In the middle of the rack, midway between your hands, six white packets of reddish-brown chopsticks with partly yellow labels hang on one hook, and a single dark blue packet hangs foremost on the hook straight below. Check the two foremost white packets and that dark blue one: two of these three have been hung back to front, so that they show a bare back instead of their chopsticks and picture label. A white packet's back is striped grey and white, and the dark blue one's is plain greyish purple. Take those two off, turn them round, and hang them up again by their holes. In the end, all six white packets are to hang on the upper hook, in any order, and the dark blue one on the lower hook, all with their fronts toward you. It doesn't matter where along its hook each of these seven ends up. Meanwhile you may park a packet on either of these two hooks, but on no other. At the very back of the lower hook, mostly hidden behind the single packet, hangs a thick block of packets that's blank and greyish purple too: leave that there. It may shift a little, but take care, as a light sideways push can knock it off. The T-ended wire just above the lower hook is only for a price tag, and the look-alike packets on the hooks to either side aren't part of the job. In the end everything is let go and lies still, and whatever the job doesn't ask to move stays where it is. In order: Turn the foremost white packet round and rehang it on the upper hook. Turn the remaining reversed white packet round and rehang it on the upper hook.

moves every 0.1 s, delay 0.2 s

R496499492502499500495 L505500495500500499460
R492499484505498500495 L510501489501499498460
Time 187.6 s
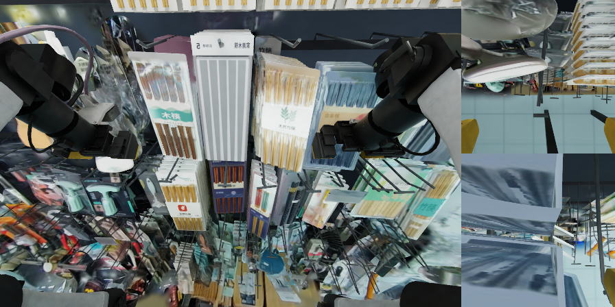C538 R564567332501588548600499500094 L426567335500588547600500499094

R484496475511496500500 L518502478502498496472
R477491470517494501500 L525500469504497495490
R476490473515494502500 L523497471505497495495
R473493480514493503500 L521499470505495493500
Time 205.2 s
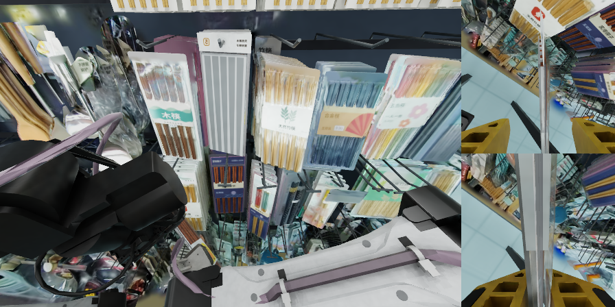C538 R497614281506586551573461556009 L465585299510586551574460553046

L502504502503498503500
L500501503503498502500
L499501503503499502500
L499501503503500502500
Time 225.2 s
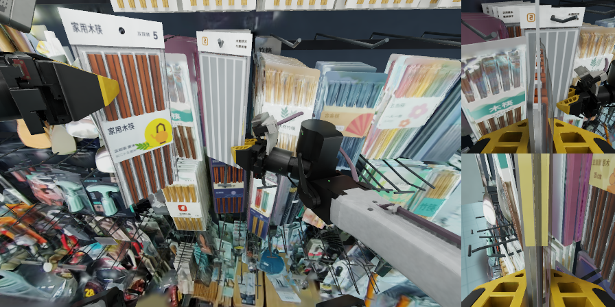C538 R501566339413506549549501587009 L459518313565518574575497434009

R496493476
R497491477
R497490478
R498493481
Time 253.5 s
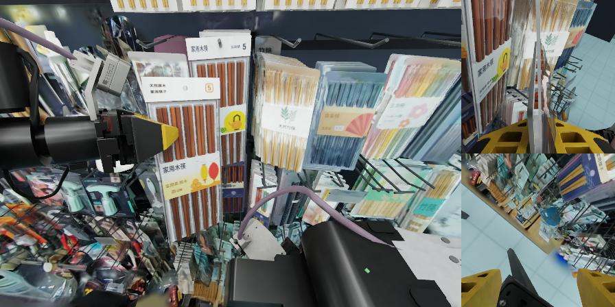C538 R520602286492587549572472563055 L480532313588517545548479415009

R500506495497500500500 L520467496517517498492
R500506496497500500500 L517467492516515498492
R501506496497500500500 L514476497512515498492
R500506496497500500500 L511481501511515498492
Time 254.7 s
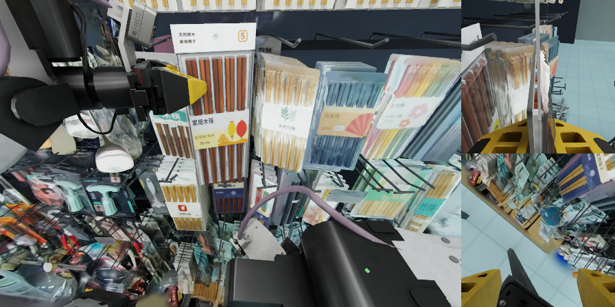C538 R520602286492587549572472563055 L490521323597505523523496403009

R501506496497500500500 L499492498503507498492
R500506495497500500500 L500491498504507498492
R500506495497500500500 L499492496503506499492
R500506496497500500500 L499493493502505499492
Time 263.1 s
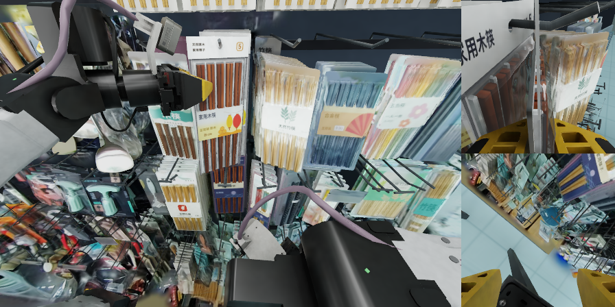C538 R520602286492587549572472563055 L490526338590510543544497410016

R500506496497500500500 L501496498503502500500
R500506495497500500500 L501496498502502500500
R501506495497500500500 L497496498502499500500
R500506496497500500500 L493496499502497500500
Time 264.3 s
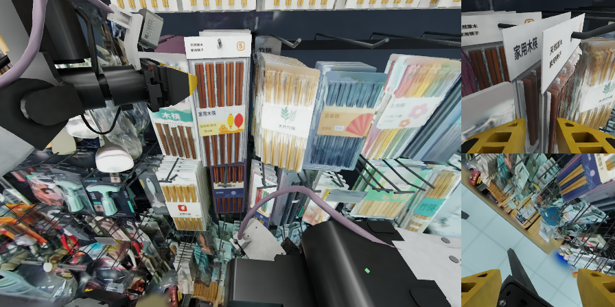C538 R520602286492587549572472563055 L480523341579508561561499421021

R500506495497500500500 L484502480
R500506496497500500500 L493501478501504500524
R501506496497500500500 L497504480500505500524
R501506496497500500500 L495506480499505500511
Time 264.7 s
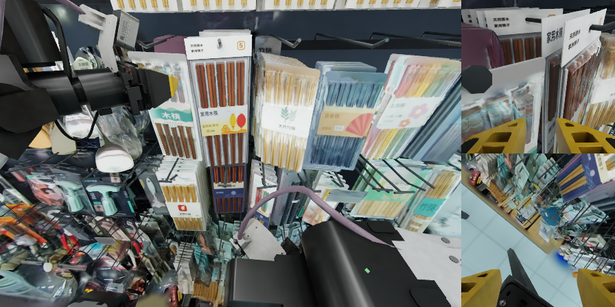C538 R520602286492587549572472563055 L472523337574508567567498426033

R500506495497500500500 L495505479499505500500
R500506495497500500500 L497504480500505500500
R500506496497500500500 L498504482501505501500
R501506496497500500500 L499505484500505501500
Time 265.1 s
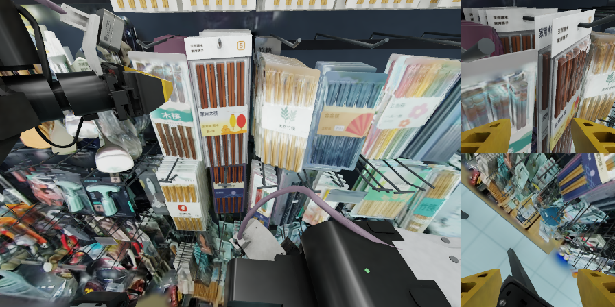C538 R520602286492587549572472563055 L469523334574509567567497426044

R501506496497500500500 L499506486500505501500
R500506495497500500500 L500505487500505501500
R500506495497500500500 L499505486501505501500
R500506496497500500500 L500504487501504501500
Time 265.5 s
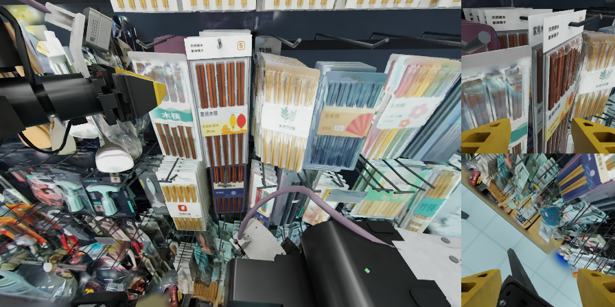C538 R520602286492587549572472563055 L468523330574509567567497426044

R501506496497500500500 L501504489501504501500
R500506496497500500500 L502505492500504501500
R500506495497500500500 L502505495500504501500
R501506495497500500500 L502505496500504501500
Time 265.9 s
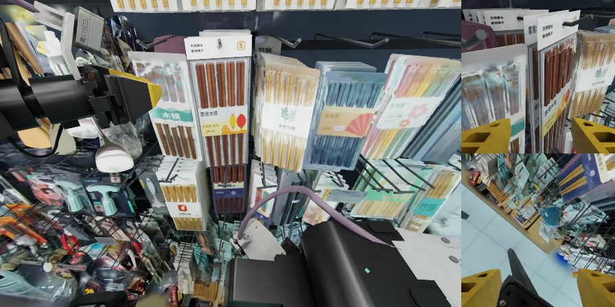C538 R520602286492587549572472563055 L467523328574508566567497426044

R500506496497500500500 L502504496501504501500
R501506496497500500500 L502505496501504501500
R501506496497500500500 L502505496500504501500
R500506495497500500500 L502505497500504501500
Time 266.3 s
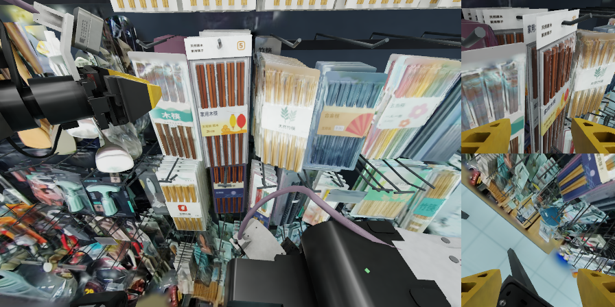C538 R520602286492587549572472563055 L467523327574509566567497425044

R500506495497500500500 L502504497500503501500
R500506496497500500500 L502504497501503501500
R501506496497500500500 L502504497501503501500
R501506496497500500500 L502504497501503501500
R500506495497500500500 L502504497500503501500
R500506495497500500500 L502504497501503501500
R501506496497500500500 L502503497501503500500
R501506496497500500500 L502503497500503500500
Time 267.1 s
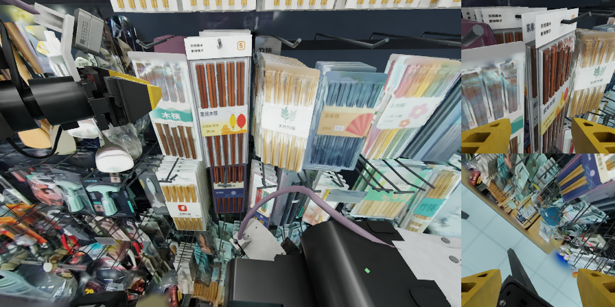C538 R520602286492587549572472563055 L467524327575509566566497425044

R500506496497500500500 L502502497
R500506495497500500500 L502502496
R500506495497500500500 L502502496
R500506496497500500500 L501502497
R501506496497500500500 L501502497
R501506496497500500500 L501502497
R500506496497500500500 L502502497
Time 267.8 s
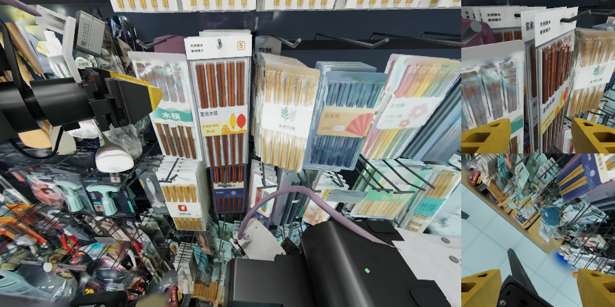C538 R520602286492587549572472563055 L467524327575509565566497425044

R500506495497500500500 L502502497
R500506495497500500500 L501502497
R501506496497500500500 L501502497
R501506496497500500500 L501502498
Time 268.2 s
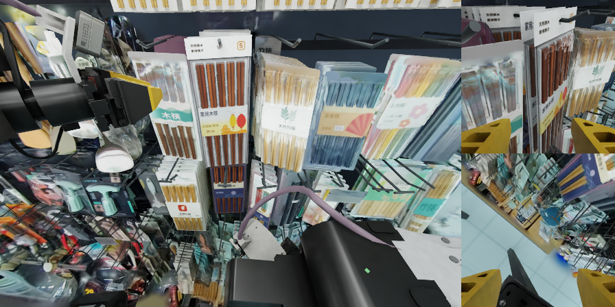C538 R520602286492587549572472563055 L467524327576509565565497424044

R501506496497500500500 L501502498
R500506495497500500500 L501501498
R500506495497500500500 L501501498
R500506496497500500500 L501501498
R501506496497500500500 L501501498
R501506496497500500500 L501501498
R500506495497500500500 L501501498
R500506495497500500500 L500501498
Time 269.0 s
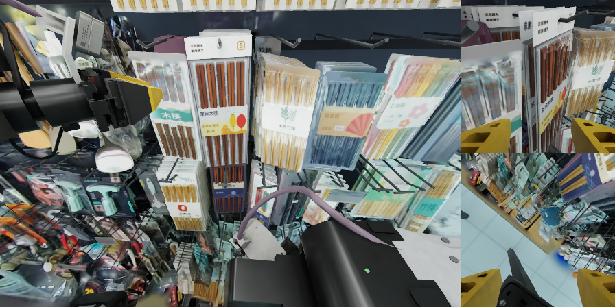C538 R520602286492587549572472563055 L467524327576509564565497424044

R501506496497500500500 L500501499
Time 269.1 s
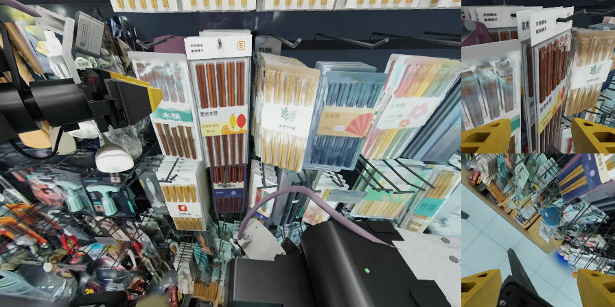C538 R520602286492587549572472563055 L467524327576509564564497423044

done
